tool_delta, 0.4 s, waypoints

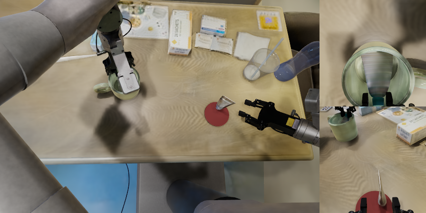R 311 588 163, -77 42 48, 56 11 82, 37. L -76 622 293, 6 99 -9, -92 2 -40, 26. Camera 707, 7 96 27, 100 -8 0

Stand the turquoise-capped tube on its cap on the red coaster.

R500500500500500500501 L499501506500500500501
